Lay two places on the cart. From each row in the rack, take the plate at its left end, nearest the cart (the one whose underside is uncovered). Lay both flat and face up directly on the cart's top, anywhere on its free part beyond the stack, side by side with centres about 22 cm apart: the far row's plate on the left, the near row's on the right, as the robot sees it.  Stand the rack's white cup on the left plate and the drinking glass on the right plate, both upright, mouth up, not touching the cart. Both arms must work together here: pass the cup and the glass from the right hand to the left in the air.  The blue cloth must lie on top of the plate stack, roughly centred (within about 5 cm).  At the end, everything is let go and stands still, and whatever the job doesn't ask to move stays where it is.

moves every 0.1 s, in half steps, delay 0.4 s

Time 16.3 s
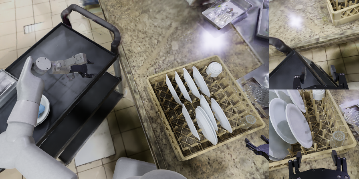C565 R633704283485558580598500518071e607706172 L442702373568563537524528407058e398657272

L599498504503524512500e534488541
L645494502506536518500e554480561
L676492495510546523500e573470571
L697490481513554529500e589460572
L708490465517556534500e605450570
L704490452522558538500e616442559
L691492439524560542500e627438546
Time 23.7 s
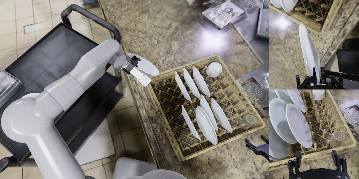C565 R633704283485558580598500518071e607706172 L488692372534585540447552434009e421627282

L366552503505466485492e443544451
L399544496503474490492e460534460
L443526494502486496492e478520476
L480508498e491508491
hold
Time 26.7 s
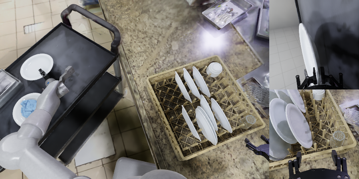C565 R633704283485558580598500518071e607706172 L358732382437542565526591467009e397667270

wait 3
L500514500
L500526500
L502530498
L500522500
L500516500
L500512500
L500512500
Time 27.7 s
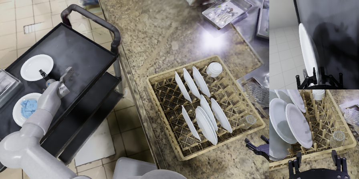C565 R633704283485558580598500518071e607706172 L358735382436542564526591467009e398668271

L500514500
L502514502
L500510502
L500506500
L502506498
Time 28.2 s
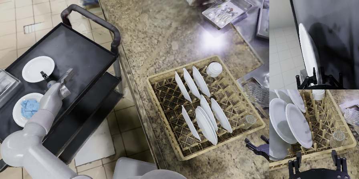C565 R633704283485558580598500518071e607706172 L357739382436542564526591467009e399670272

L502506498
L502506498
L502506498
L502506498
L502506498
L502506498
L502506498
L502506498
L502504498
L502504498
L502504498
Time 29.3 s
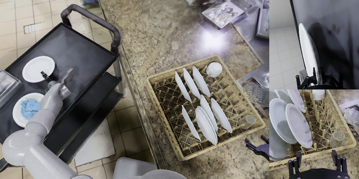C565 R633704283485558580598500518071e607706172 L357739383436541565526591468009e399671272

L502504498500500500540
L502504498500500500540
L502504498498500498532
L502504498498500498512
L502504498
L502504500
L502504500
L502504500
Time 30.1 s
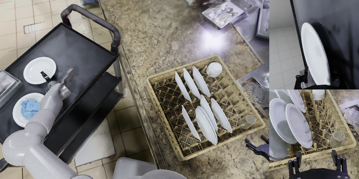C565 R633704283485558580598500518071e607706172 L357739383436541565526591468048e399671272

L502504500
L502504500
L502504498
L502504500
L522500478
L540496460
L531496469
L515474486
L505450493
L502432498
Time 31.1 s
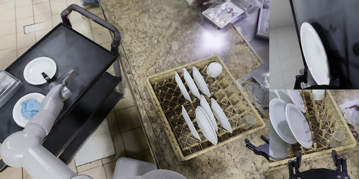C565 R633704283485558580598500518071e607706172 L361739378436542565526591467048e397669270

L502430498
L500454502
L496478504
L496490502
L496490502
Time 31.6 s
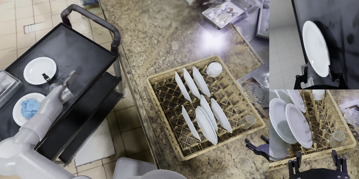C565 R633704283485558580598500518071e607706172 L365730375437543564527590466048e393666265

L496490502
L496490502
L496492502
L498494502
L498496500
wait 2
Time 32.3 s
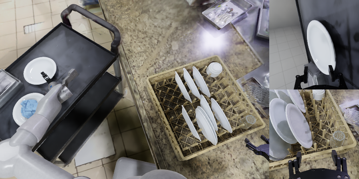C565 R633704283485558580598500518071e607706172 L365728375436542564526590467048e393664264

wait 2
L519502512500504496500e503500506
L572510541499516486500e512498519
L648516576497530474500e524496540
L718510595492544465500e538492557
L777496597488556461500e551482567
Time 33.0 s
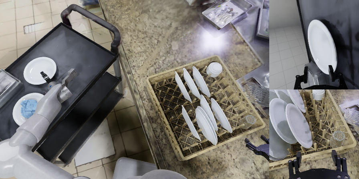C565 R633704283485558580598500518071e607706172 L365728376437543565527590466048e394664266

L815474579486566463500e561472572
L834454545483574470500e569464570
L824440506482576478500e573456563
L797434471483576488500e576450555
L752438445483570496500e573448543
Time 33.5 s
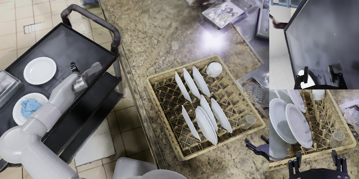C565 R633704283485558580598500518071e607706172 L424729396484562577534576445048e403660277

L695446435486558501500e563454532
L637460440490544505500e548464521
L577478462494526505500e531478511
L527492487498510502500e513490505
hold
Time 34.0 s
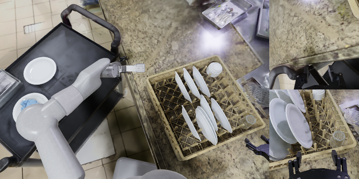C565 R633704283485558580598500518071e607706172 L495715387537574557497562422048e419651290

hold
hold
hold
hold
hold
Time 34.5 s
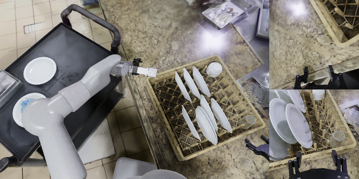C565 R633704283485558580598500518071e607706172 L504712383541576551487560421048e427645293

L530494483498508500500e513494505
L601478440492530503500e539480512
L677458378486558505500e576464521
L715446320483580512500e606448520
L701448279484590522500e624440510
L660460265487592531500e628440497
L605474283493584535500e619448486
L559486329497566530500e593460481
L528494397500540520500e557476484
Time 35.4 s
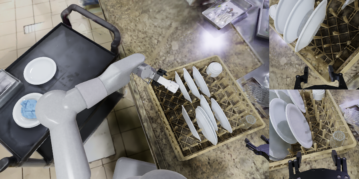C565 R633704283485558580598500518071e607706172 L544704346551585513440546434048e443638295

L510496463501514508500e521490492
L501498494
hold
hold
hold
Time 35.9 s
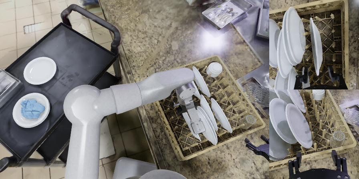C565 R633704283485558580598500518071e607706172 L559701310530595489408526471048e464628293

L505518489502496496487
L510532483501492494487
L504534483502494498492
L503528492
L506526497
L506524497
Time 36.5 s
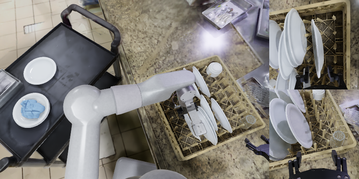C565 R633704283485558580598500518071e607706172 L560703308533594490410529468037e465629293

L506520499
L504516502
L504516500
L504516500
L504516500
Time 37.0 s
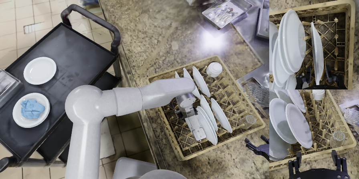C565 R633704283485558580598500518071e607706172 L562709307534594491410529467036e465631294

L504512502
L502506502
hold
hold
hold
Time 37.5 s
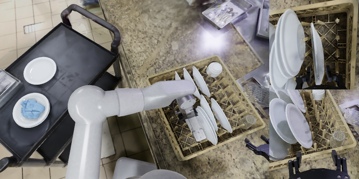C565 R633704283485558580598500518071e607706172 L563712306534594491410529467036e466632294

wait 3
L500502500500500500465
L500502500500500500465
L500500500500500500477
L502498500500500498486
L502498502500500498486
L502498502500500500486
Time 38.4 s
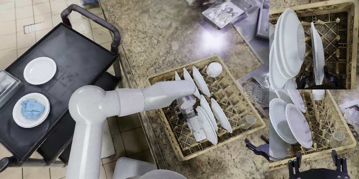C565 R633704283485558580598500518071e607706172 L563713306533594491410529467015e467632294

hold
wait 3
L489466495
L479434492
L458416486
L444418479500500498488
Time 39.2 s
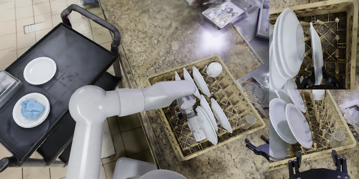C565 R633704283485558580598500518071e607706172 L563713306533594491410528467015e465631294

L435420476500500498491
L435422474502500498493
L460452484500500500493e459464476
L487482493500500500493e488478485
L496498500
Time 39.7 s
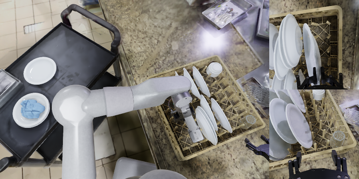C565 R633704283485558580598500518071e607706172 L550694302533594491410529467008e455623291

hold
L496498498
L498498498
hold
hold
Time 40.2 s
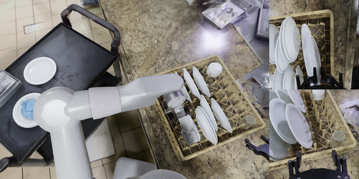C565 R633704283485558580598500518071e607706172 L547690300534594491410529467008e448619288

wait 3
L488502519504494500493e488498497
L453510571514480497493e456492486
L403516632530464495493e417486472
L350516668538450494493e387488457
L317514665539446490493e370496441
L303516642539450486493e367510431
L315520603533456485493e376524428
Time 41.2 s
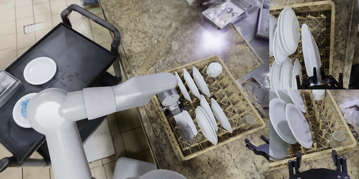C565 R633704283485558580598500518071e607706172 L538692314536593506416535459008e439618284

L347522563527464485493e397534432
L393520533521476486493e422536445
L441512512511486491493e454526464
L476504504506494495493e483510486
L496498502
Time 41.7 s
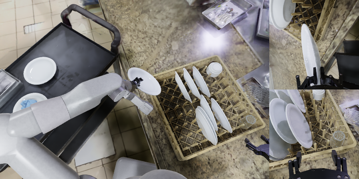C565 R633704283485558580598500518071e607706172 L493696347535580549443560444008e412620270

L498498502
L500496504
L498496504
L498496504
L500498504
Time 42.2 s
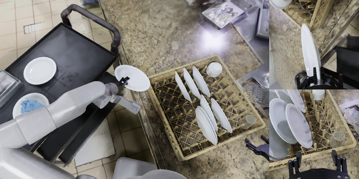C565 R633704283485558580598500518071e607706172 L486698348536576555449565443008e404624264

hold
hold
hold
hold
L497500510502498498494e498506502
L485506536505494487493e486528503
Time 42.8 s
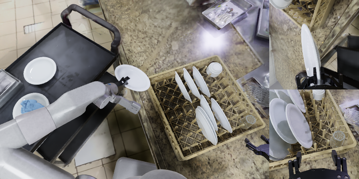C565 R633704283485558580598500518071e607706172 L486698348536575555449565444008e402626264

L461516568510488475493e468556503
L423532592515478468494e455582496
L377554599517468468493e450598483
L330578587517462472493e448602465
L285598563518458478494e451598447
L257610526517456488494e457586430
L252610488516456496494e464568423
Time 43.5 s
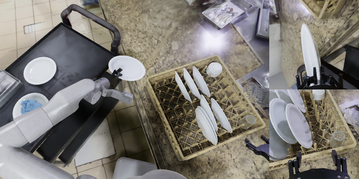C565 R633704283485558580598500518071e607706172 L471702367541559570472581448008e396638262

L277594460512464503494e475548426
L324572449507474505494e484530437
L391544458502484504494e490514461
L460518480500494502494e496506482
L498500496
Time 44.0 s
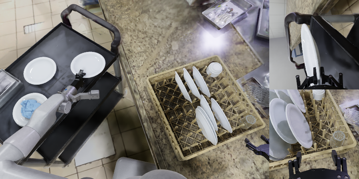C565 R633704283485558580598500518071e607706172 L413726373516541590496591459008e386657249

L504496502
hold
L504500500
hold
hold
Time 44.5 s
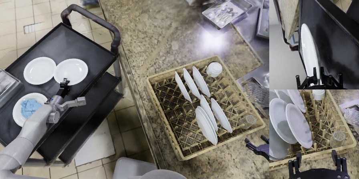C565 R633704283485558580598500518071e607706172 L399731368508541591496591459008e384660243

L502514500
L502526500
L500530498
L500524498
L498518500
L498516500
L498516500
L500516500
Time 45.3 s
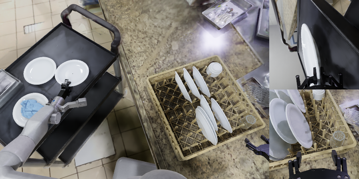C565 R633704283485558580598500518071e607706172 L400735368509540591497591460008e385660246

L500516500
L498512500e500510502
L498508498e500510496
L495508494
L494506497
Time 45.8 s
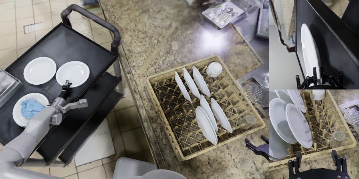C565 R633704283485558580598500518071e607706172 L400739368509540591497591460008e386660248

L496506496
L496504496
L496504496
L496504496
L498504498
